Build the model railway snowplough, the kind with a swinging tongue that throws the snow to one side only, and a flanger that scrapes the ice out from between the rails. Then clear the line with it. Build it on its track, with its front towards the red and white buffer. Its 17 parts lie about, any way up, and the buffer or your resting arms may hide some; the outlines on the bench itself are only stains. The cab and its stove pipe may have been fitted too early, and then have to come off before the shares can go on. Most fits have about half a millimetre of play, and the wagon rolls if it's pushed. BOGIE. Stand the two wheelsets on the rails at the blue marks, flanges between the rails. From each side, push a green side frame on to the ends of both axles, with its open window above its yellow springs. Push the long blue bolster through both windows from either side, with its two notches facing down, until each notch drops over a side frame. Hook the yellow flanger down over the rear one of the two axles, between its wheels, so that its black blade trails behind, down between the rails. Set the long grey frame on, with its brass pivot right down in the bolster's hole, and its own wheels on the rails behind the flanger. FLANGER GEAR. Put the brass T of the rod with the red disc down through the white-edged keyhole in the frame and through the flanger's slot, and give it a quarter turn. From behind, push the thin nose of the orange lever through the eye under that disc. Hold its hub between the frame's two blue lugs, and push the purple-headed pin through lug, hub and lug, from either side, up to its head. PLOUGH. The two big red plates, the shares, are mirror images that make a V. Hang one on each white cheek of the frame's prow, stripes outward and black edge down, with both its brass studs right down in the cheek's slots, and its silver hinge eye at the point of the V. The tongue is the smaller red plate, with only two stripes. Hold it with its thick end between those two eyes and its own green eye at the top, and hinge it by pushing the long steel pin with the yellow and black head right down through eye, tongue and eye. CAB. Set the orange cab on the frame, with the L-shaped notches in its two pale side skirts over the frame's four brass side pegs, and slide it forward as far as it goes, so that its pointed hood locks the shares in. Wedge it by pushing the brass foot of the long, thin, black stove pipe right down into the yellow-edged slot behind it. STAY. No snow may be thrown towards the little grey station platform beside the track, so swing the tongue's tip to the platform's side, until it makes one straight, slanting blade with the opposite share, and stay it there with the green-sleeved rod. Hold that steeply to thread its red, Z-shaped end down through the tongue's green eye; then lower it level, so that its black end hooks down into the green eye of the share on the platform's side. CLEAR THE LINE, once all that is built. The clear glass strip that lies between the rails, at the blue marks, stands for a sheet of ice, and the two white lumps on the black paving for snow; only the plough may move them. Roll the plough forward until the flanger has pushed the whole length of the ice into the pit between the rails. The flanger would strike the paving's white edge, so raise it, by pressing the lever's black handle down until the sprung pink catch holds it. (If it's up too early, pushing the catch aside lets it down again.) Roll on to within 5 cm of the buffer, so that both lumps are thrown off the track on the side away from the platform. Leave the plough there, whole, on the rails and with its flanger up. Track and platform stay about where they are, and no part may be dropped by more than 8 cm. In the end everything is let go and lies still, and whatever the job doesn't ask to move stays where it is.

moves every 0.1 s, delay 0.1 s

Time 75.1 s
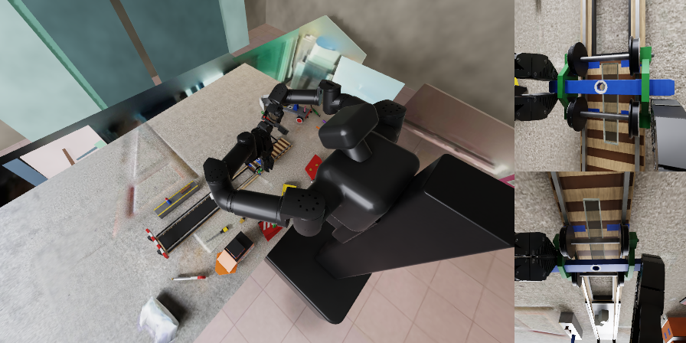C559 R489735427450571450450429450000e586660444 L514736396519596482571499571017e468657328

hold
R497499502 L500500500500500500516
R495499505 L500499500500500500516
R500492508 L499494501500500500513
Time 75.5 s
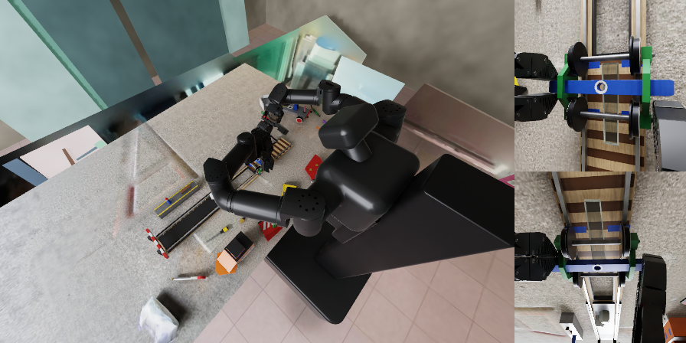C559 R488735428450570449450429450000e585659444 L514737396519596481570500571022e468657328

R506485512 L498489502500500500505
R511481516 L494478506
R511479515 L492469507
R509484511 L495474507
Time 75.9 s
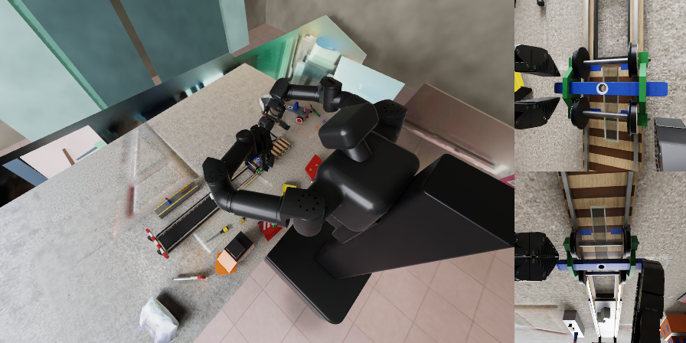C559 R492730432451571449450429450000e586657445 L513731397519596481571501571031e468656327

R505488507 L499484505503499499500
R502494503 L499492502
R500496501 L499497500
R499498500
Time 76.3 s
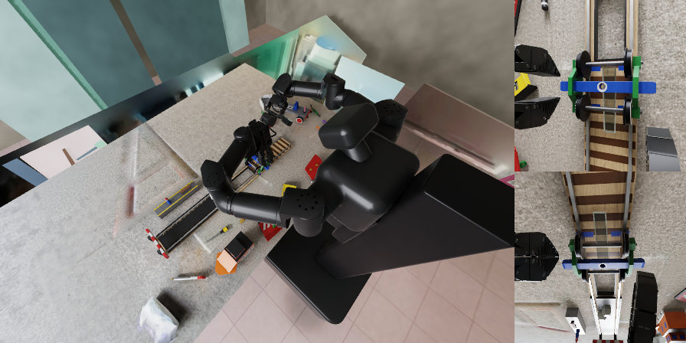C559 R494727435450571450450429450000e588655447 L512725398519597484570498571031e467658326

R499498500
hold
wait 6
R503495499500500501540
R505491498500500501540
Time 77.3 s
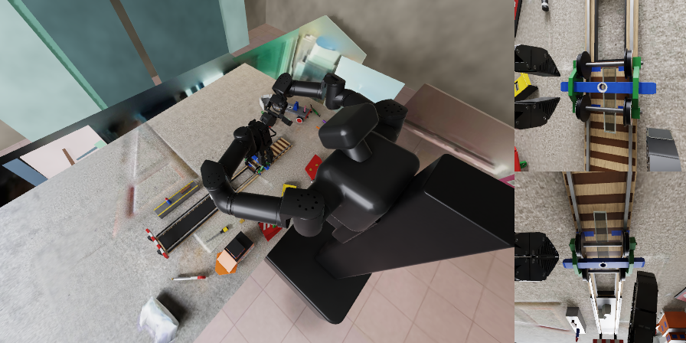C559 R494726434450570449450429450004e590655448 L512725398519597483570498571031e467658326

R516485497498500501540
R525480493497500501540
R541483488493503502540
R554487480488504503540
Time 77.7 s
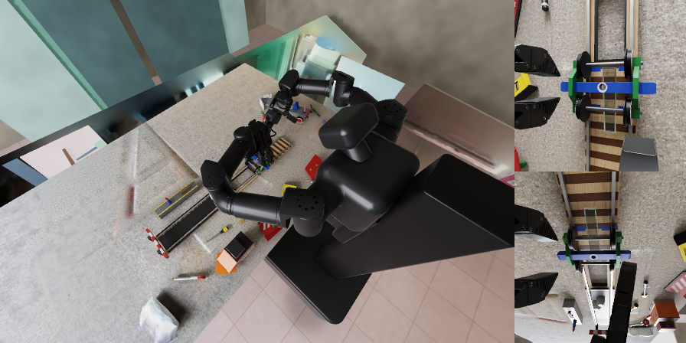C559 R501718431448567447452426453056e602654451 L512725398519597483570498571031e467658326

R563501474485509500537
R561506468483514498525
R559514458482519492513e586499482
R553517452481524486500e579489477
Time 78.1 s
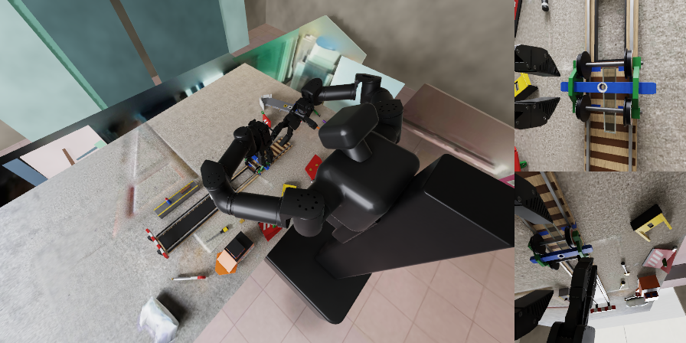C559 R520715422440555443449418474096e631655452 L512725398519597483570498571031e467658326

R543517440482525478500
R533514436485524473500
R521506454491512484500
R516504456493507481500
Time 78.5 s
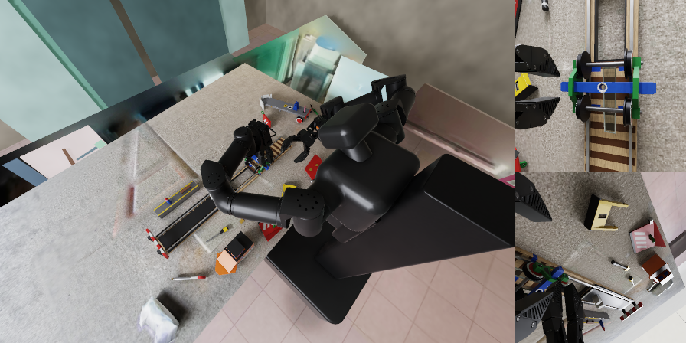C559 R536721400436561453425436518100e655650444 L512725398519597483570498571031e467658326

R512507452493510469500
R511502438496501466500
R510505442499494464500e415554516
R502514455501491471500e412551508
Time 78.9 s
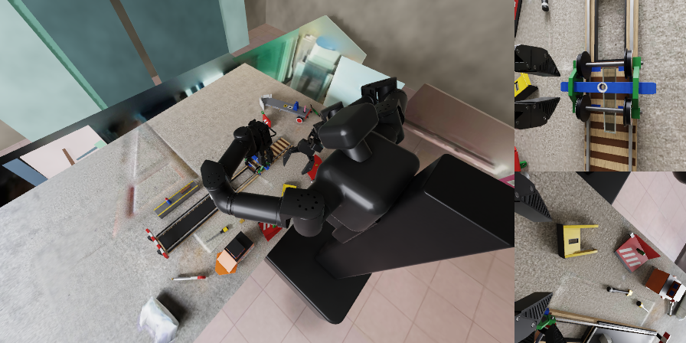C559 R543726383464581453407475529100e646656446 L512725398519597483570498571031e467658326

R496522467501491479500e422539499
R492521485501495490500
R494517498501499497500
R498509502
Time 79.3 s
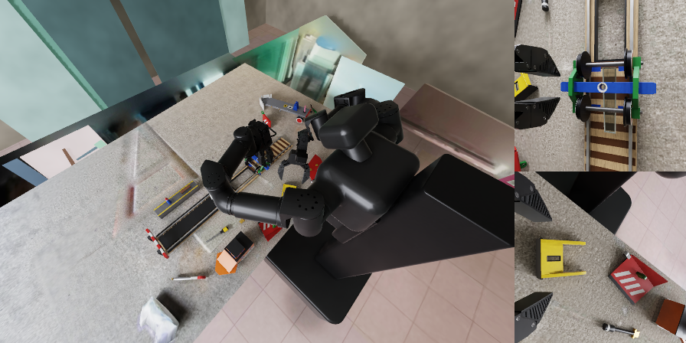C559 R542734372490587452402499519100e621670448 L512725398519597483570498571031e467658326

R500503500
hold
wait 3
R500506497
R499510495
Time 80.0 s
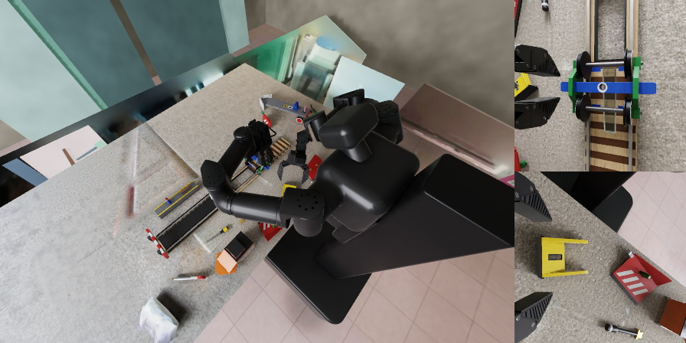C559 R541735372490587453402499519100e620671447 L512725398519597483570498571031e467658326

R499517491
R498523488
R499521488
R500517490
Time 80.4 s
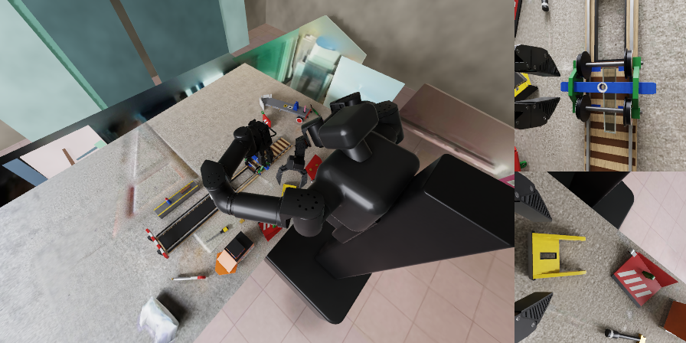C559 R540742368490588453402499520100e618674446 L512725398519597483570498571031e467658326

R499513493
R500511494
R500506497
R501502499
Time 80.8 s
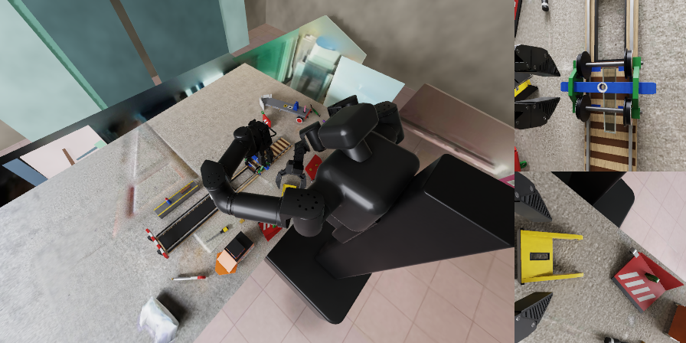C559 R540747366490588453402499519100e617677444 L512725398519597483570498571031e467658326

hold
hold
R500501500500500499460
R500501500500500499460
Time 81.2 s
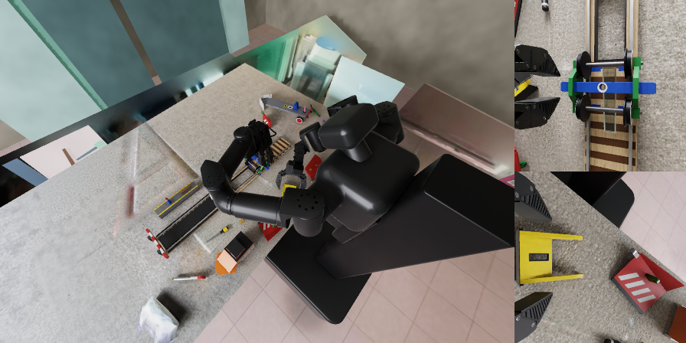C559 R540747366490588453402499519098e616677444 L512725398519597483570498571031e467658326

R500501500500500500460
R500500500500500500460
R500500500500500500460
R500500500500500500460
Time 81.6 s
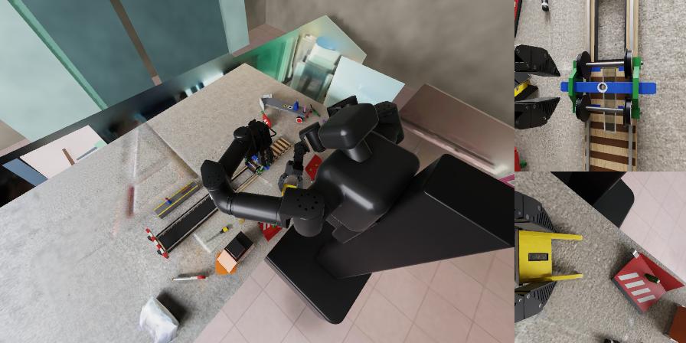C559 R540747365490587453402500519071e616677444 L512725398519597483570498571031e467657326

R500495500500500500460 L495497503501500502500
R500490500 L491495505502501504500
R498476503 L476495511504501510500
R496466505 L465497516506501515500e497478504
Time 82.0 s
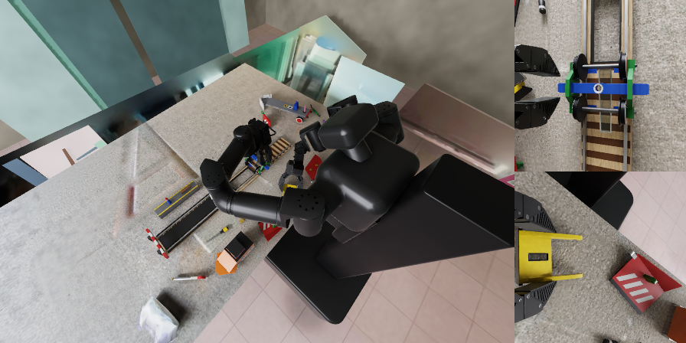C559 R541745365491587452402501519071e616676444 L508724400514598486570500571031e467655326

R487461522500498502490 L451495522508501520500e498474505
R482461536499497502490 L440494526510501525500
R474467554497501502490e515482509 L437489527510501526500
R473472560495503501490e516488506 L438485526510502526500
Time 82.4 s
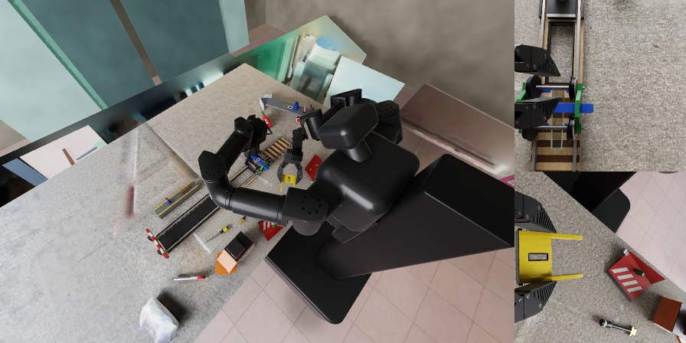C559 R537730375493586450401501516071e617669448 L486722410482598499569513571031e466647328

R473476563493509500490 L438477527510502527500
R473475561491513500490 L440473525509502526500e502476506
R472480562492520502490 L443467524509502527500e502474506
R470485563493525504490 L442461522509502528500
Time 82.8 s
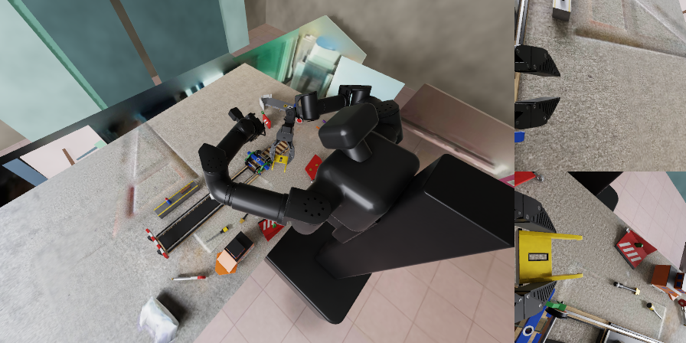C559 R526720399485580442404503529071e623666449 L460712421446583514563529572031e467641329

R471502557496528509490e525511492 L449457521508502527500
R471516552499530513490e530518487 L451453520508502528500
R484529531500521510490 L458446518508502529500
R491532518501513507490 L463442514508501528500
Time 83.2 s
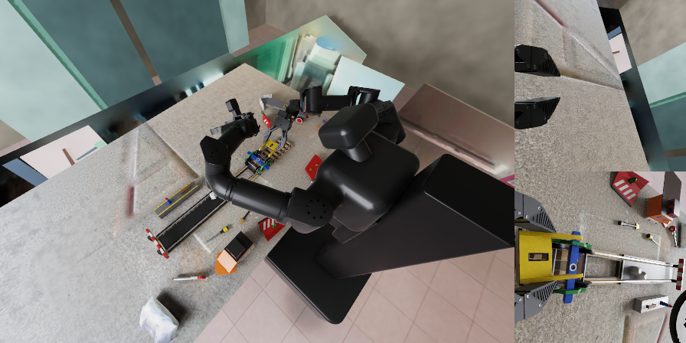C559 R514722422452573451423492564071e632668447 L438692430418551525550544575031e468635331

R496525507500506504490 L470437514508502529500
R500517503 L474435512507502529500
R499507501 L481434511507502530500
R499501499 L484430510507502530500
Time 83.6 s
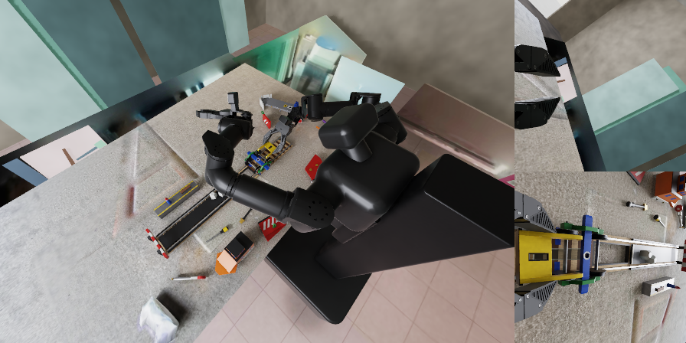C559 R512731425445571456429488570071e635672444 L426665436405508532531552579031e469631333

R498499499 L495431507506502530500
R498499499 L504428503507501532500e493532493
R498499499 L514431503507501532500e491541492
L512436496508499530500e495526495
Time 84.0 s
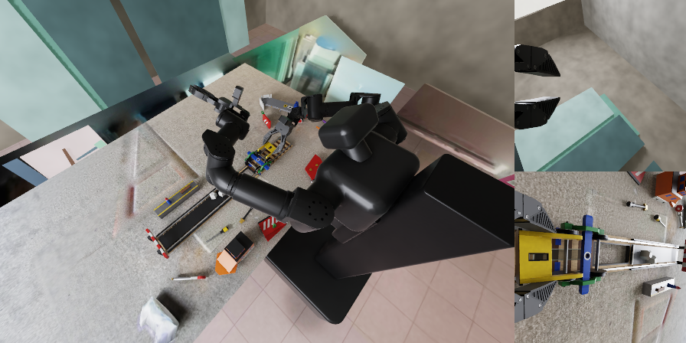C559 R512731425445570456429488570071e635672444 L427634440415460534509554584031e469631333

L522439497507501530500
L531440498506502531500
L543445496506501533500
L550451494506501534500e501504501
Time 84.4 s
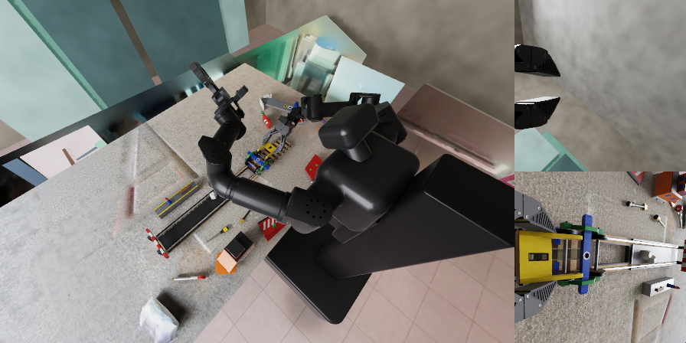C559 R512731425444570456429488570071e635672444 L439607438445422529487542590031e468636333

L554463494506502533500
L556469493506501533500
L564475492506501535500
L566481491506501535500
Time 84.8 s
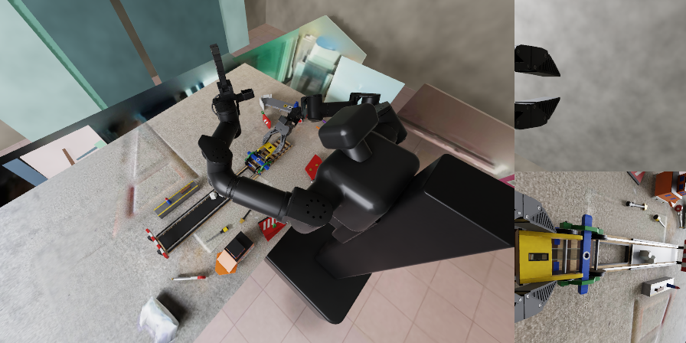C559 R512731425444570456429488570071e635672444 L464590434492402520472522594031e469635333

L566497491506501535500
L568507490506501536500
L564520490505501535500
L562527490505501536500
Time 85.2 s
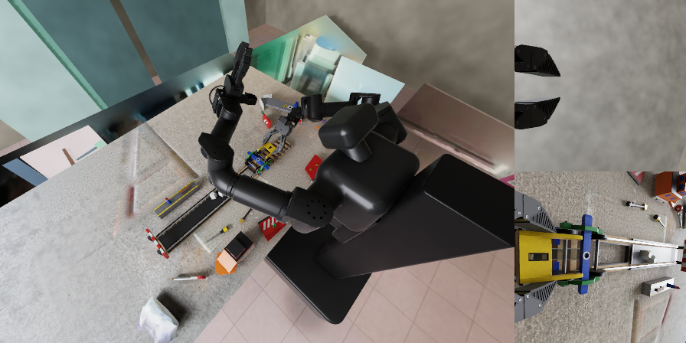C559 R512731425444570456429488570071e635672444 L494590429545411511469496595031e469633334

L557536491506502536500e502498502
L552542491506502536500e502497503
L542550493505501534500
L537557492505502535500
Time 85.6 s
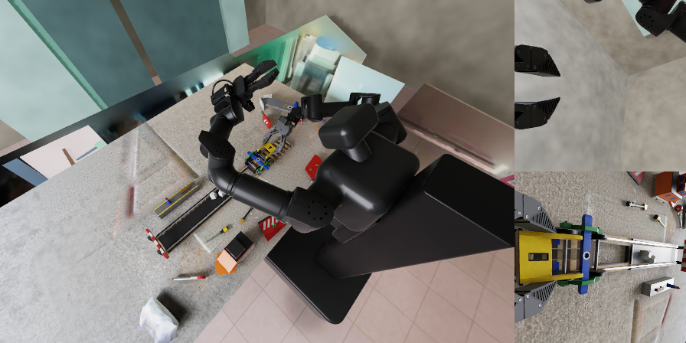C559 R512731425444570456429488570071e635672444 L518607424585447502481473594031e470631335

L527564492504503536500
L517568493504502535500e501498501
L504568494504502534500e500501501
L497566495504503532500
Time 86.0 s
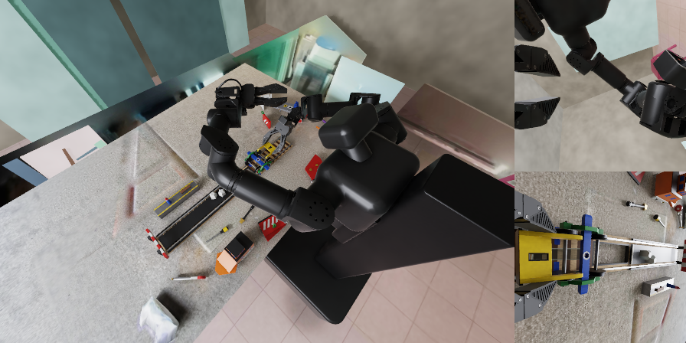C559 R512731425444570456429488570071e635672444 L529636420600499496504462592031e471627336

L488567496504503533500
L481567496503503533500
L470563496502503532500
L465561495502503532500
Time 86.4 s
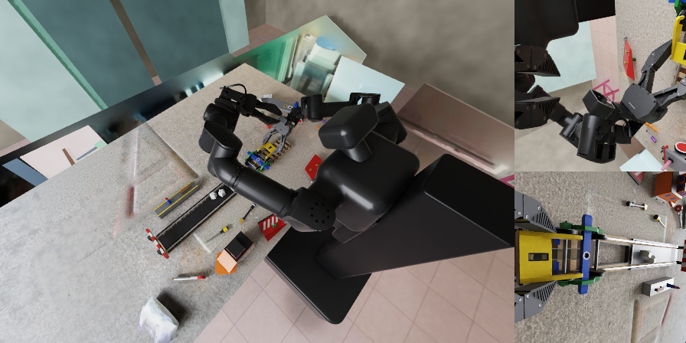C559 R512731425444570456429488570071e635672444 L523665418588546491527465590031e473624338

L456555496502503532500e503492502
L450549495501504532500e504492502
L447540498502503529500
L445535497501503528500
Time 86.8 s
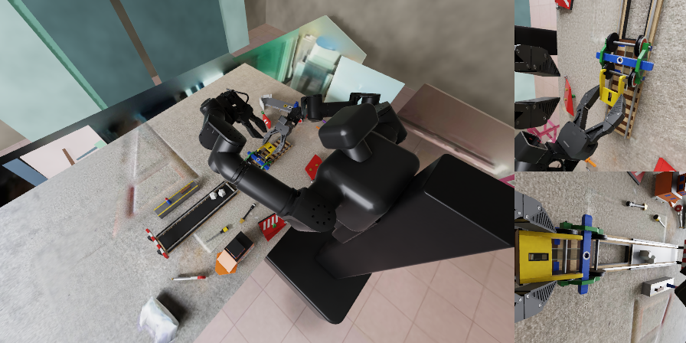C559 R512731425444570456429488570071e635672444 L503689415556582489546480587031e475620339

L450525497500502524500
L458517498500502519500
L471510499500501513500
L482506499500501508500
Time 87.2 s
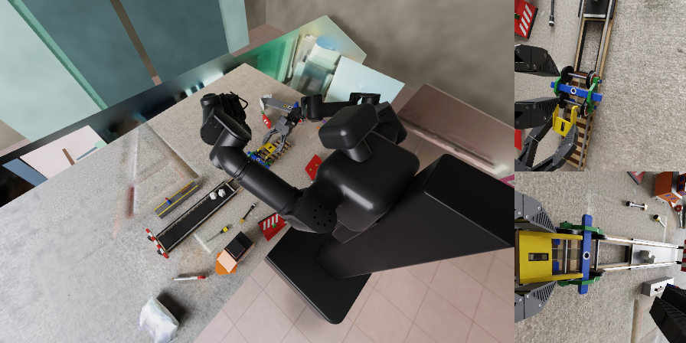C559 R512731425444570456429488570071e635672444 L484699414527595488553496585031e477617340

L492502501500501504500
L498500501
hold
hold
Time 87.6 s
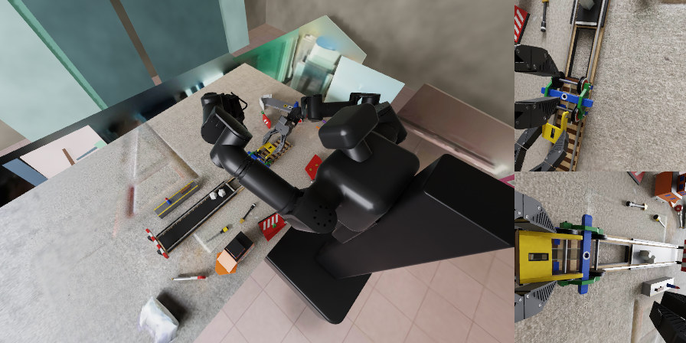C559 R512731425444570456429488570071e635672444 L481700414522597487554499584031e477616341

hold
R500502500
R501504501
R501506500
R501507499500501499490
R501507498
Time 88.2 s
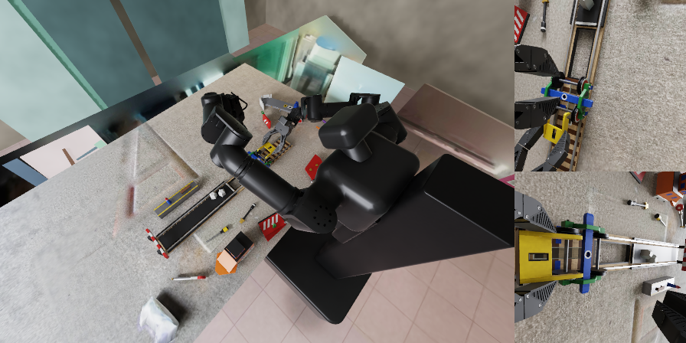C559 R512732426444570456430487570071e635673444 L481700414522597487554499584031e478616341

R502507498
R502507498
R502506498498500498490
R501505498497500497490
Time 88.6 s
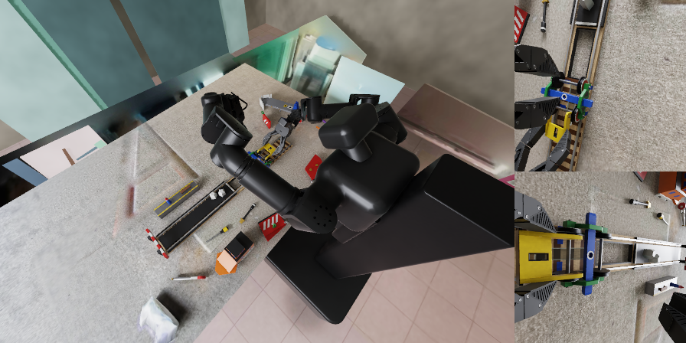C559 R512734425444570456430488570071e635673444 L481700414522597487554499584031e478616341

R501506499497500496490
R503508500497500496490
R504510501497500496490
R504512502497501495490
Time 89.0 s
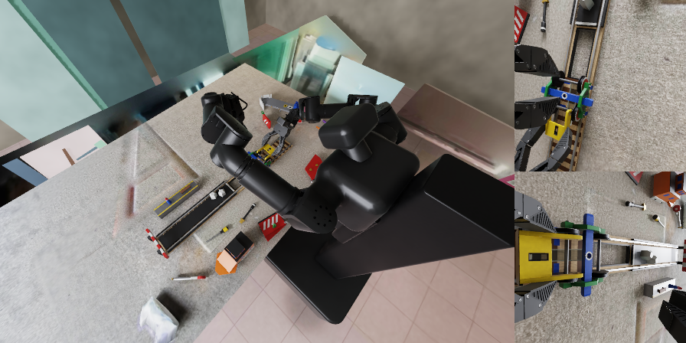C559 R511734424446570453429493570071e633674444 L481700414522597487554499584031e478616341

R504513502497501494490
R505514502498501495490
R505515503499501496490
R505514502500500497490
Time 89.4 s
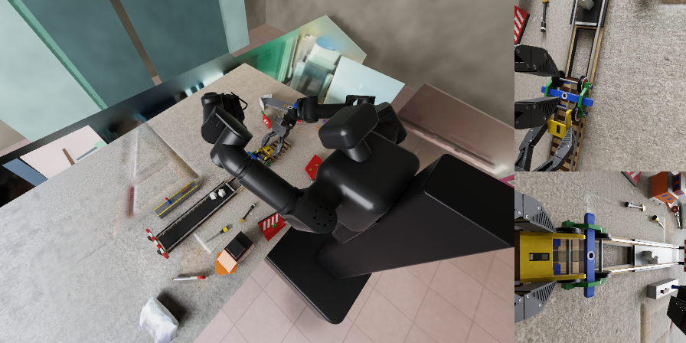C559 R511736424448570450429498570071e631675444 L481700414522597487554499584031e478616341

R505514501
R505514501
R506515501
R506514500500501497490
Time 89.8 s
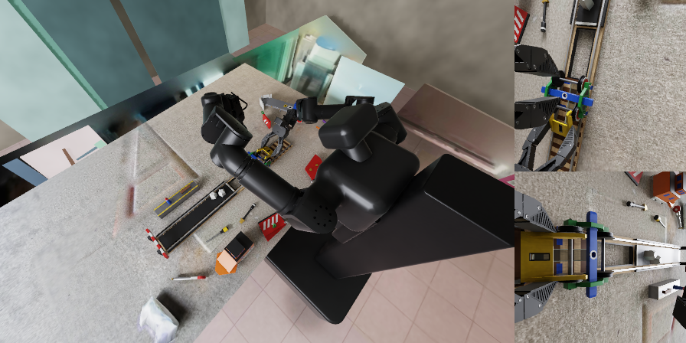C559 R511737425449570450429497570071e630676443 L481700414522597487554499584031e478616341

R507513500500501497490
R507513500500501497490
R507513500500501497490
R508513500500501496490
R508513500500501496490
R508513500500501496490
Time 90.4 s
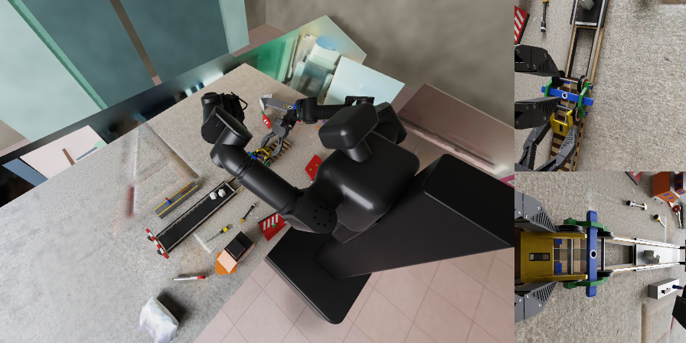C559 R510737425448569450429497570071e630676443 L481700414522597487554499584031e478616341

R508513500500501497490
R508513500500501497490
R508513500499501496490
R508513500499501496490
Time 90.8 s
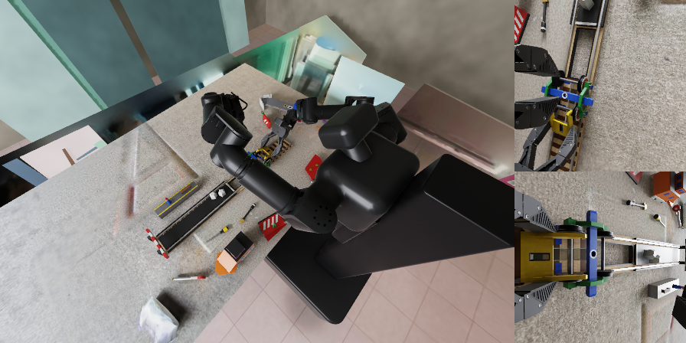C559 R510737425448569450429497570071e630676443 L481700414522597487554499584031e478616341

R508513500500501496490
R508513500500501496490
R508513501500500496514
R508512501500500496514
R508511500500501497512
R503503499500500499506
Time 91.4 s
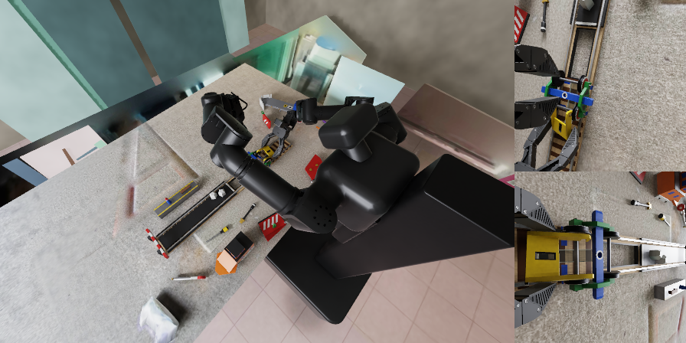C559 R512740425450571451429499571081e630676443 L481700414522597487554499584031e478616341

R503502500
hold
hold
hold
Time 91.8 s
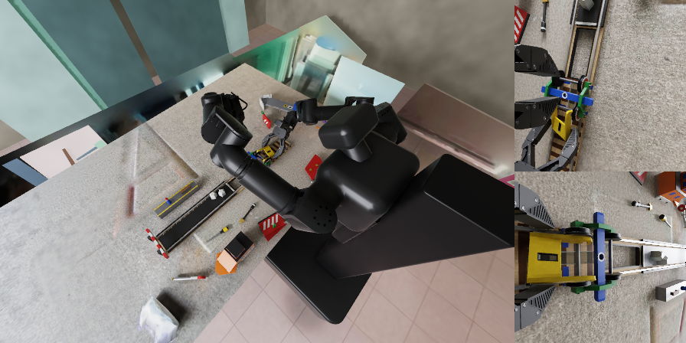C559 R512741425450571450429500571084e631676443 L481700414522597487554499584031e478616341

R499498500501501504505
R498497500502503508505
R498497498503504511500
R499496496504504512500
R500496496504504512500
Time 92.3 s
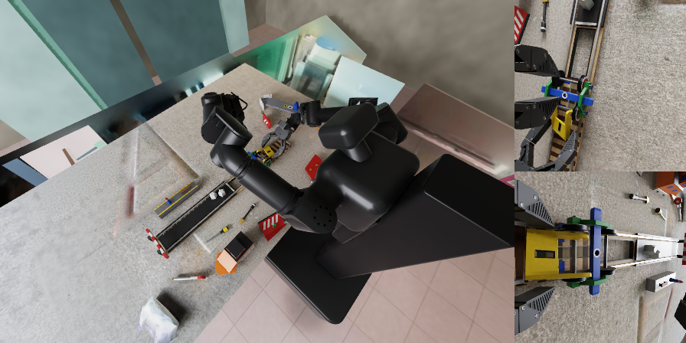C559 R511739425439566456433487574089e636676442 L481700414522597487554499584031e478616341

R499496496504503512500
R499497496503503511500
R500498496503503509500
R501500498501502504500
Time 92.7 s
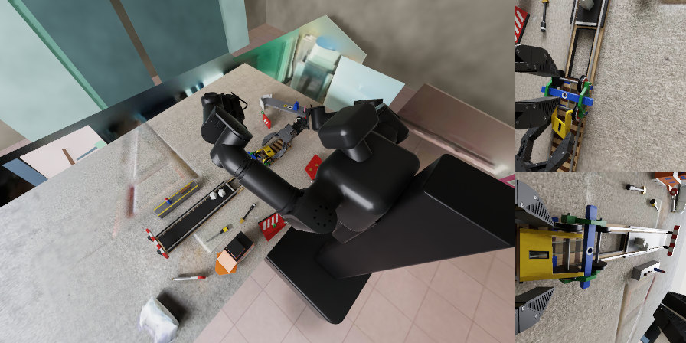C559 R509737424426557464441472576089e642677439 L481700414522597487554499584031e478616341

R501500498
hold
hold
R500499499500500501460
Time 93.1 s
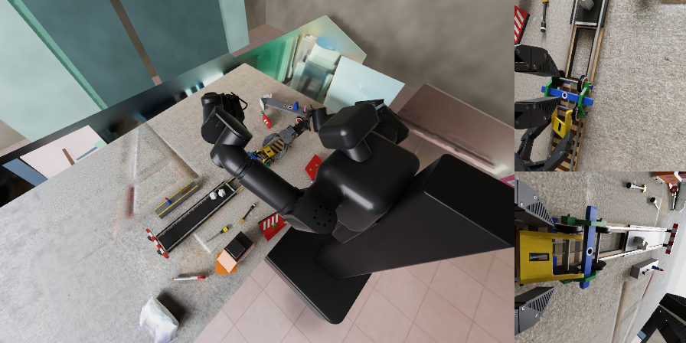C559 R510737424425556465442470576089e643677439 L481700414522597487554499584031e478616341

R500500499500500501460
R500500500500500500460
R500500500500500500460
R500500500500500500460
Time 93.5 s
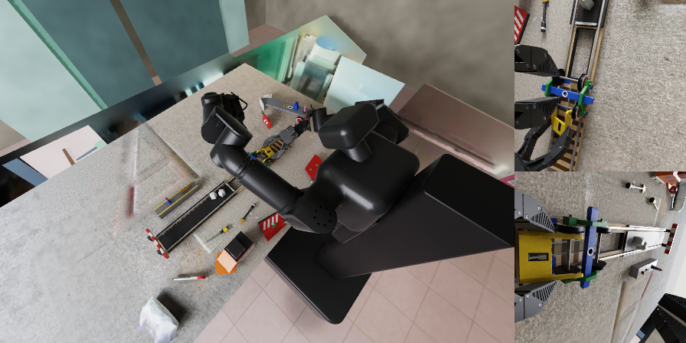C559 R510737424424555465442470576071e643677439 L481700414522597487554499584031e478616341

R500500500500500500460
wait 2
R500499500500499498490
R500498500500498496490
R499496500499498495490
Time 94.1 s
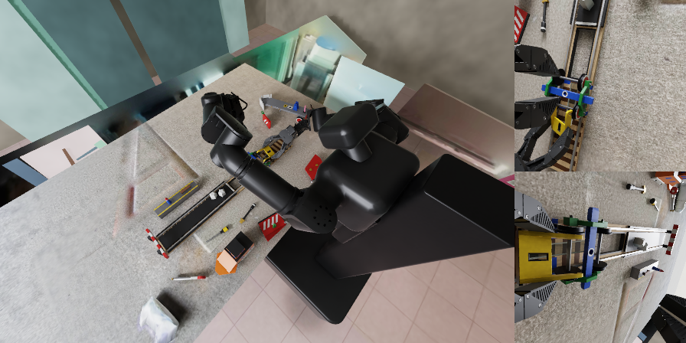C559 R510737424426557464441471576071e643677439 L481700414522597487554499584031e478616341

R499496499499498494490
R499495499500498494490
R499495499499498494490
R499495499499498493490
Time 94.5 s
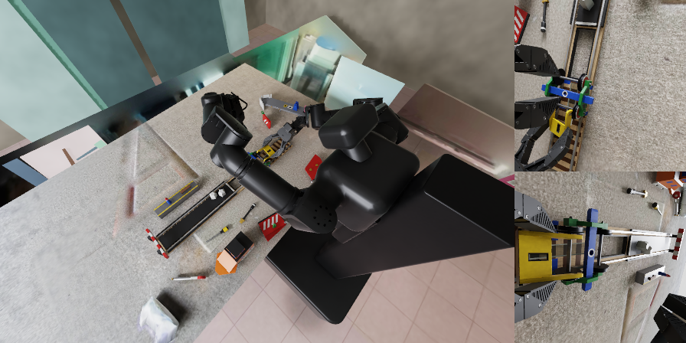C559 R510736424432562461437477574071e640675441 L481700414522597487554499584031e478616341

R499495499499498494490
R499496498499498494490
R500496498499497494490
R500497498499497494490
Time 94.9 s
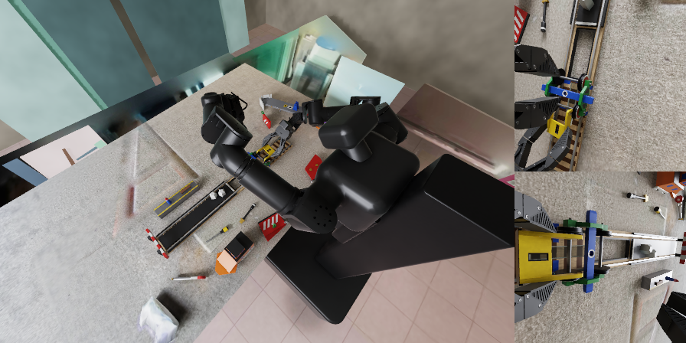C559 R511735424440568459433485573071e637675442 L481700414522597487554499584031e478616341

R500497499499498494490
R499496498499498497490
R498496498
R499498499
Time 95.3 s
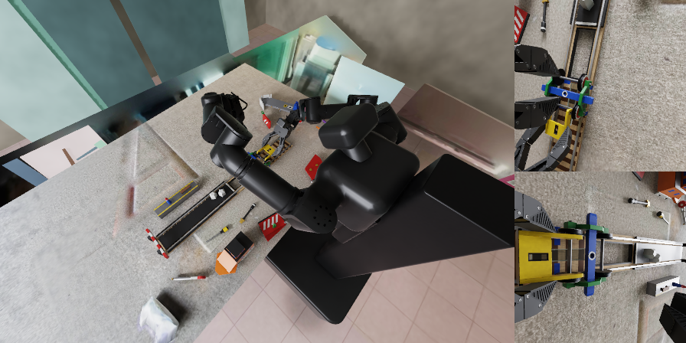C559 R511734424445571457431490571071e634674444 L481700414522597487554499584031e478616341

R499498498
R499498498
R499498498
R499499498
hold
